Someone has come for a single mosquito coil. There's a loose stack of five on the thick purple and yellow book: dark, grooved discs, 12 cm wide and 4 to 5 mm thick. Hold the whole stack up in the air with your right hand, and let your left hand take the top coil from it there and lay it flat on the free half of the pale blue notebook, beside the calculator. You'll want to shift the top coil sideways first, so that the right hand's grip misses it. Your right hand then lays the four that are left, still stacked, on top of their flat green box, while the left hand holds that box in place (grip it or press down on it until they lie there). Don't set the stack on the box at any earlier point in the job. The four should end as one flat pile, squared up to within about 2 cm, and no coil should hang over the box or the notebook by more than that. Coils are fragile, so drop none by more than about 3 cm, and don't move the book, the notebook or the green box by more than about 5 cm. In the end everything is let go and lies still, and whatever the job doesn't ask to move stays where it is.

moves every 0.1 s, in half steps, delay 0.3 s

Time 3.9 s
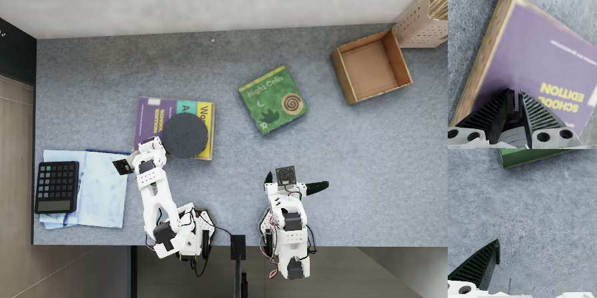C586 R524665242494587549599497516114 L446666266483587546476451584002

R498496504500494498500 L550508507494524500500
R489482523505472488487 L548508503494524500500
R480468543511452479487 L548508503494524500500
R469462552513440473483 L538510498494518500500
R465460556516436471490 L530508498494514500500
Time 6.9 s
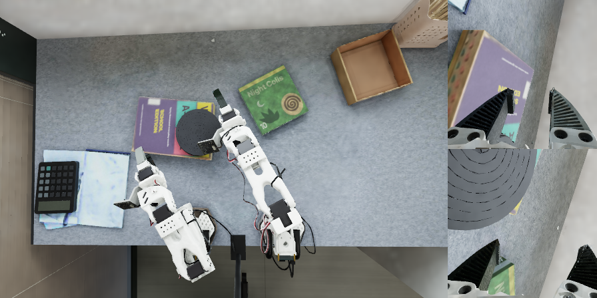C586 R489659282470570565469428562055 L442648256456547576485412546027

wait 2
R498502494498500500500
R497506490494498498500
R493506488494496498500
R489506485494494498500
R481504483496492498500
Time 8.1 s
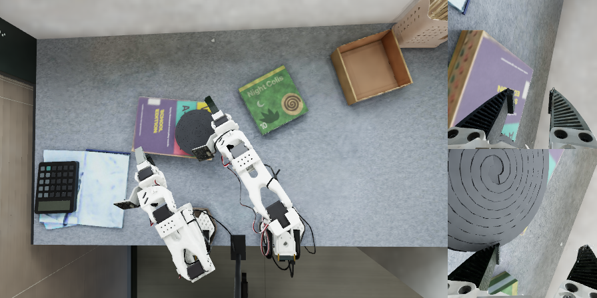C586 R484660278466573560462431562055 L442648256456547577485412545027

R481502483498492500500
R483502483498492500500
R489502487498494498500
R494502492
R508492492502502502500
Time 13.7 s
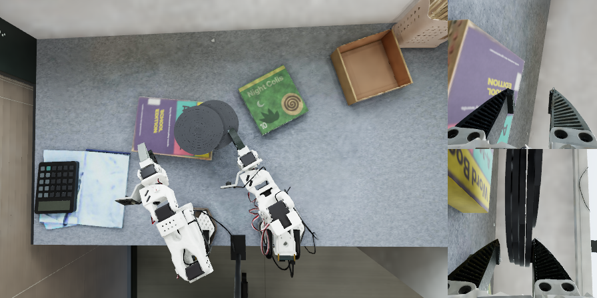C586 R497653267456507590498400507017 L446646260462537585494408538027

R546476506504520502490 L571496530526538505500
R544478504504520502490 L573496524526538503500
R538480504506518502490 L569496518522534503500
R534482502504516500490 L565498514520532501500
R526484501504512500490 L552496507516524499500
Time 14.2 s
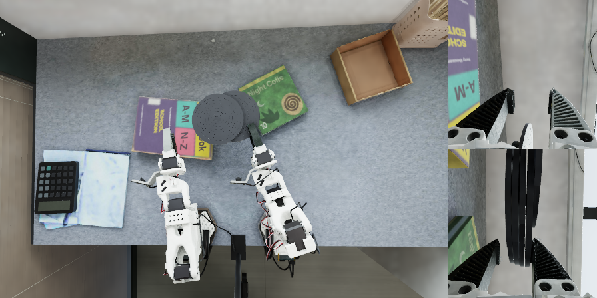C586 R508649269473506596500400507017 L463641268491509599510401510027

R522486501504510502490 L542498504512520501500
R512492501504506502490 L522498501508510500500
R506494500 L508502500
R502494500
R502496500
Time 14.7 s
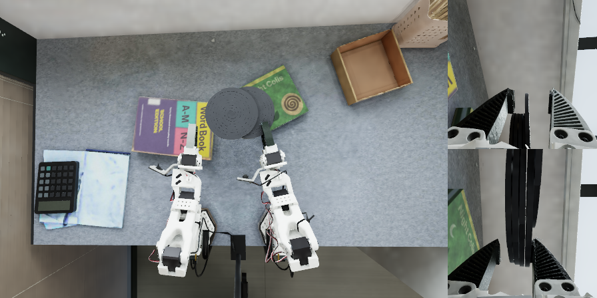C586 R513647269481506598501400506017 L475641270510498599511401497027

hold
R502496500
R502496500
hold
hold
L522500499500510500500
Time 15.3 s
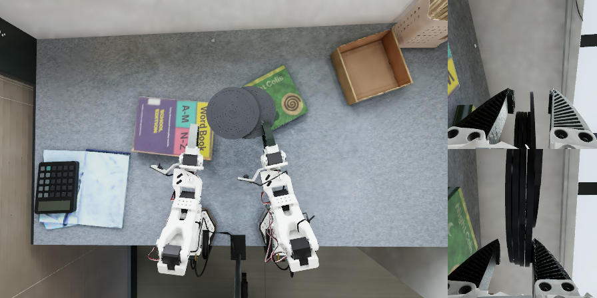C586 R514646269482504598501400505017 L475642270511498599511401497027

L544500498500520498500
L554498495500526498500
L560492493502528498500
L544490494502520498491
L526492497500512498491
L512488499500506498482
L506482500500502498487
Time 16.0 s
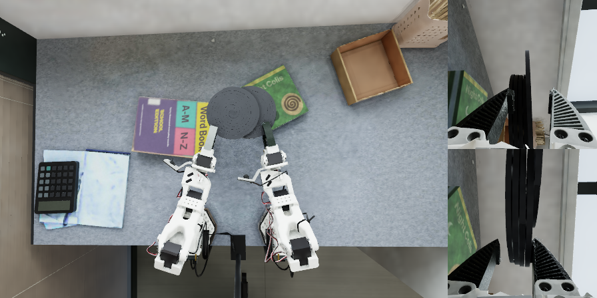C586 R514646269482504598501400505017 L487641268530497595510401493026

L502488500500500500486
L500494500500500500494
L494494502498498500500
L488492503498494500500
L468486508500484498500
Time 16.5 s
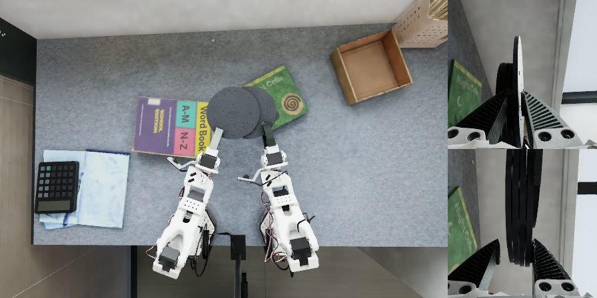C586 R514646269482504598501400504017 L490638268534496594509401493004

L447480513502476498497
L423486516500464500497
L409496513498458500497
L398504507496452498497
L392508500494450498497
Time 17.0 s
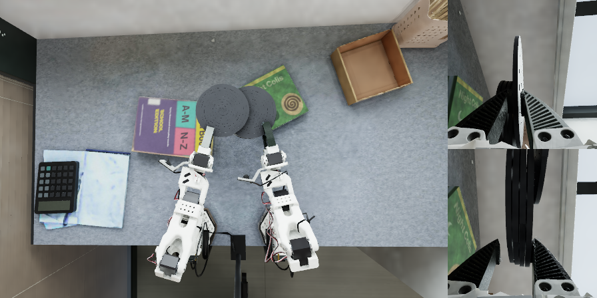C586 R514646269482504598501400504017 L480637270519499598511401497004

L390512488492448500497
L391516478492448498497
L396520466492448496497
L398522459490448495497
L403520449492448496497
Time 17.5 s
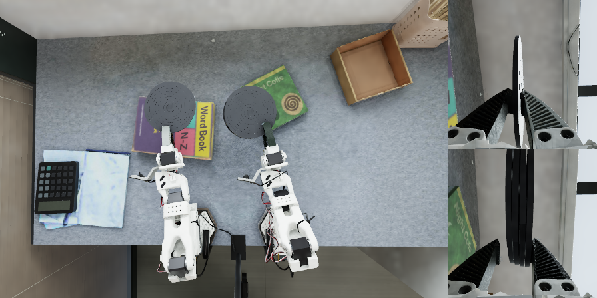C586 R514646269482504598501400504017 L456638269479502598511401504004

L407524441492448494497
L414528431492448494497
L420532426492448494497
L428536418494448494497
L435540412496448492497
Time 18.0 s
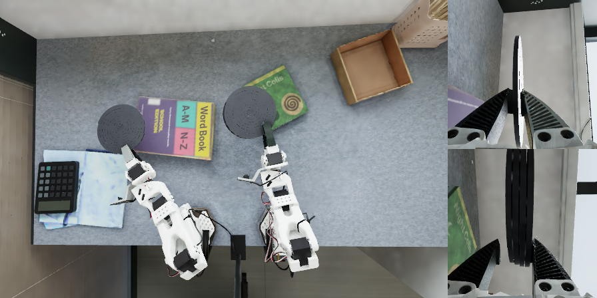C586 R514646269482504598501400504017 L428643256434510575502401515004

L445546405497448490497
L453546401496448492497
L466536416498458494497
L477530435498468494497
L486512465500482500497
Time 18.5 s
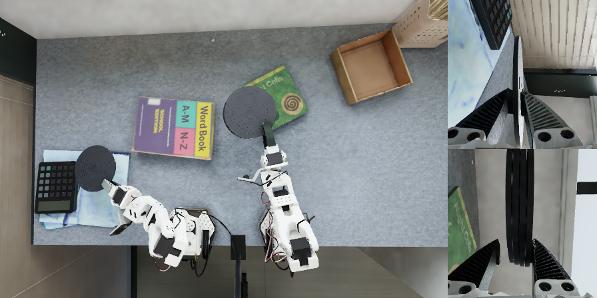C586 R514646269482504598501400504017 L412655233409520537486403518004

L493500488502494502497
L496494496
L496496496
L496496496
L496496496
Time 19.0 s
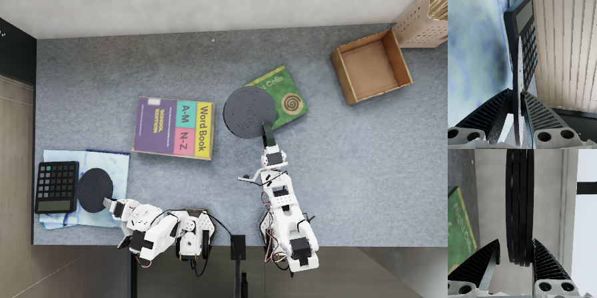C586 R514646269482504598501400504017 L410660225406525525479404517004

L498496498
L498496500
hold
hold
hold
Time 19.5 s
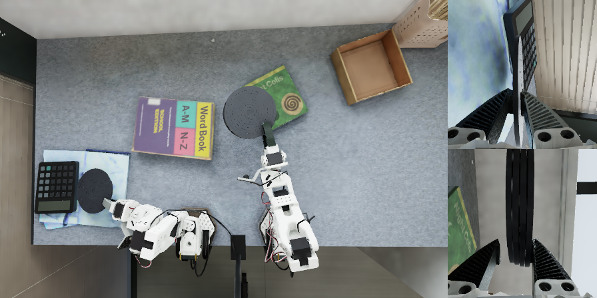C586 R514646269482504598501400504017 L410660224406524524479404517004

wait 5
L500514498498500498497
L500530498496500494497
L500534500499500490497
L498528500499500490497
L496518500497500488514
L496512500497500484514
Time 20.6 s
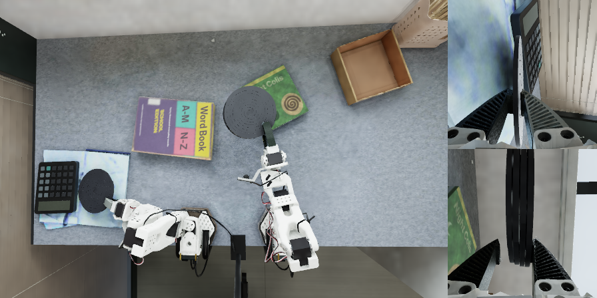C586 R514646269482504598501400504017 L410664224407528523476405517004

L498512500495500480523
L498512502495500478515
L498516502493500474520
L498516500494500472513
L502514500494500470512
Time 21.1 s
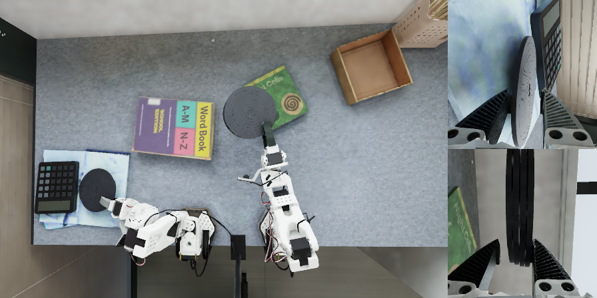C586 R514646269482504598501400504017 L409667224412542522462410521027

L504512500492500468506
L506510500492500470507
L508508498493500474500
L522506495495500478500
L536504492495500482500
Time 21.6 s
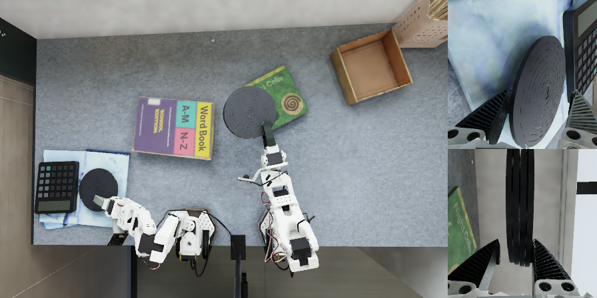C586 R514646269482504598501400504017 L409671224427566518439425526045

L545506490497500484500
L553512489497500484500
L534496504498506494494
L515482517500512500494
L510464543502524504487
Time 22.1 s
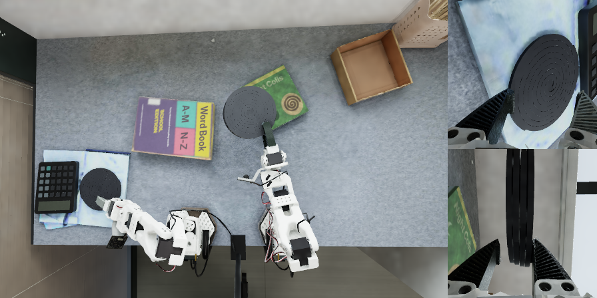C586 R514646269482504598501400504017 L415669223434573517432432528047

L511454563502534506490
R500502502 L520462583504544506488
L535480596502552502492
R504502504498502498490 L549490597500556500491
R506504506 L557492593498554498494
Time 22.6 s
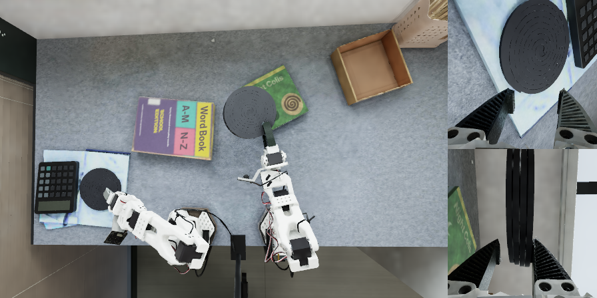C586 R514646269482504598501400504017 L419661234437571532442430541031

R506506506496504500490 L570494586498554498493
R506504506 L578494580498554500495
R506506508496504500490 L588498571498554498494
R508508508496504498490 L595498567498554498500
R510508509496504500490 L603498558498556498493
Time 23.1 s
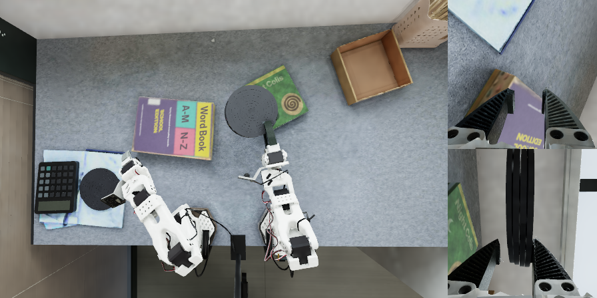C586 R515646270484505599501400505017 L434658258458569559469428562019

R510508509496506500490 L609498550498556500495
R509506511496506500490 L616500538496556500494
R513508513496506500490 L621500530498554500500
R517514517492508498490 L623500525496552500490
R521518517490510497490 L623500523498552500492
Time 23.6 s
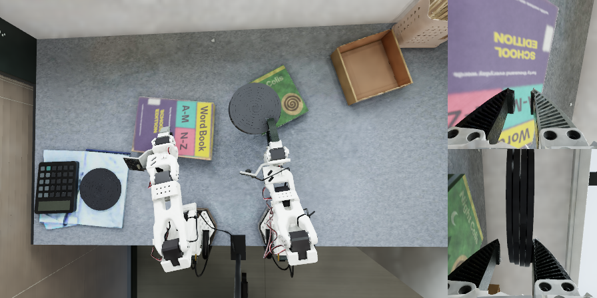C586 R517648272488509599500400509017 L461655273492568573502427568010

R529520522490514499490 L610510536498542500500
R535524524488516499490 L596520549498532500500
R535524524488514499490 L587528559498526500500
R531522520488514499490 L585532563500522500500
R525518515490510499490 L567530552500516500500
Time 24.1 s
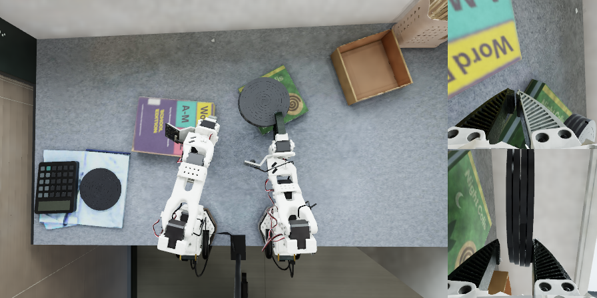C586 R523652277499517599501401517017 L490657282520570568529429564000

R519514513492508502490 L552526541500510500500
R510508507496504502490 L527518519498506500500
R504504502 L512506501
L506506494
R500504500 L504506496
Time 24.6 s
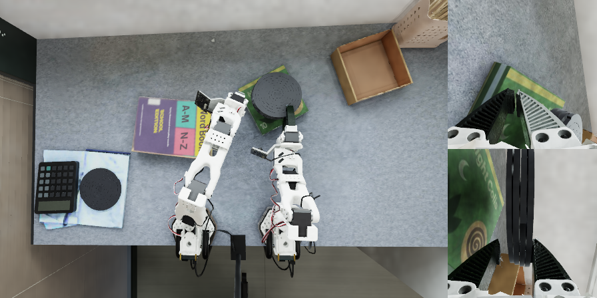C586 R529656280507524597503403523017 L504663296528569567536428559000

L506506494
L506504494
L504506496
L502504498
hold
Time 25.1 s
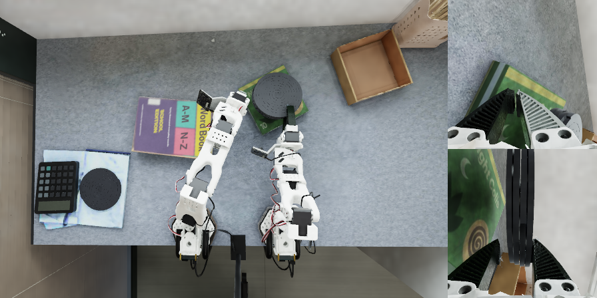C586 R529656280507524597503403524017 L504663295529569567536428559000

L505506510502500500500
L509514523504500498500
L503526518
L500530506
R500506500 L494534494
R500510502498500498490 L491542483
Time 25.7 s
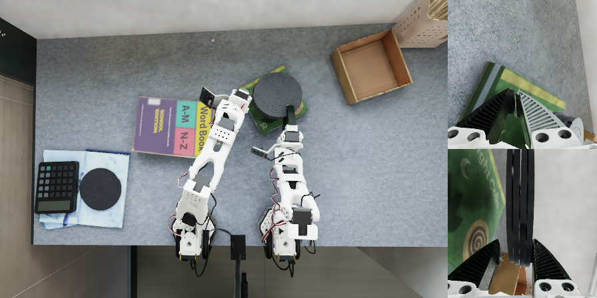C586 R529656280507524597503403524017 L505666298529569567536428559000

R500516502496500498490 L491530485
R500520504 L493528488492500504500
R502520504494500498490 L495524490490500503500
R500516504492500498490 L495524490490500503500
R500510504490500499515 L493526490490500503500
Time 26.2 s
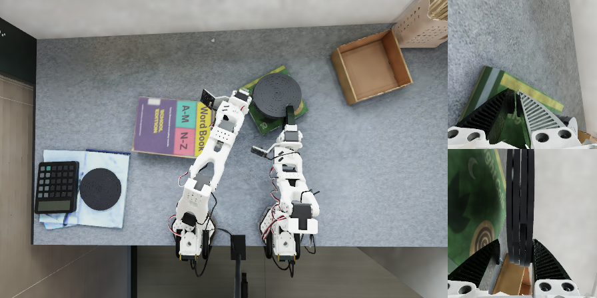C586 R529659280507526596503403525017 L506666299531562572533422552000

R500510504484500499515 L493526490492500504500
R502508504478500499524 L492522492492500504500
R500508502474500501516 L494518492492500504500
R500508502470500500521 L496516494494500502500
R500510502468500500514 L496514494
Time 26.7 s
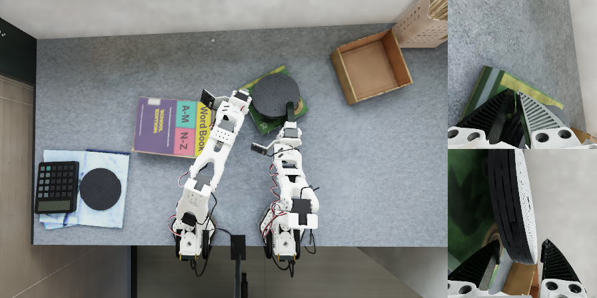C586 R529662282507534594502406534030 L506666299531561573533421552000

R500510498466500500512 L496514494494500502500
R498510494464500500506 L498512496
R498508492466500500507 L498510496
R499508490470500500505 L498508496
R497506480478500501500 L498508496
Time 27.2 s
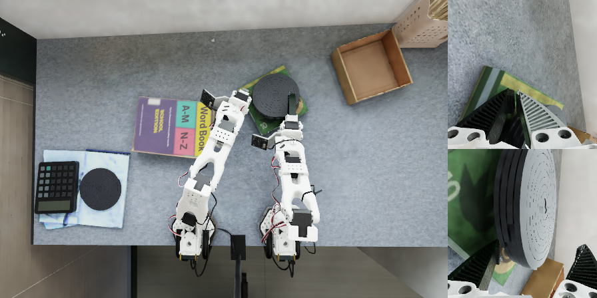C586 R529664282507560580503420560055 L506666299531561573533421552000

R498502470482500501500 L498508496
R496506456484498499500 L500504498
R497510448486498499500 L500504498
R499510446488500499500 L498504498
R499504450492500500500 L498504498
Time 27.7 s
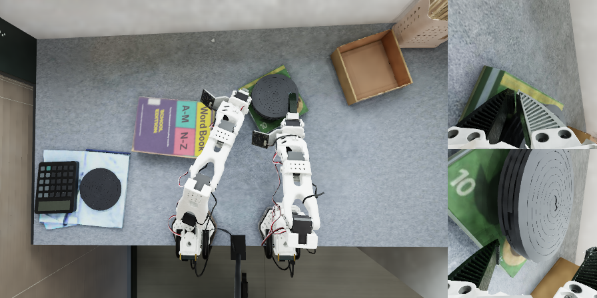C586 R529663278506573568504432573061 L506666299531561573533421552000

R503494452492502500500
R505488452492504500500
R504484458494502500500 L502490502
R504488464492502500500 L504478506
R503496474492502500500 L504462508
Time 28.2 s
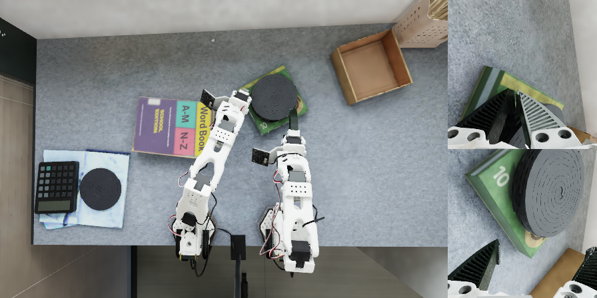C586 R529659267507574567505433574061 L506666299531561573533421552000

R501502484 L505444514506500498500
R501508490 L492432498510498497517
R500510492 L481418483514496495517
R500510492494500500500 L477412477518496493531
R500510492 L477402483525496489521
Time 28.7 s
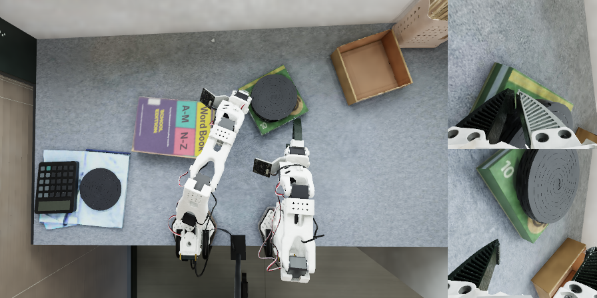C586 R530656263508575566506434575061 L504667295528572564537431562003

R501512490494500500500 L486424499525496489512
R498508494 L501438518525498489500
R498506496 L507440526527500489500
R500504498 L508438528529500490500
L508438528529498490500
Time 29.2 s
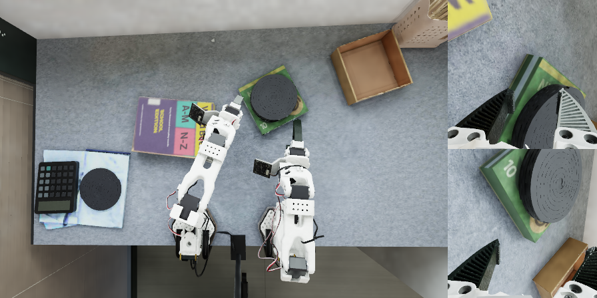C586 R530656262508575565506434575061 L499662286525575561538435566033

L508436528529498490500
L505456520518500493500
L503470514514500495500
L502482508508500496500
L500490504
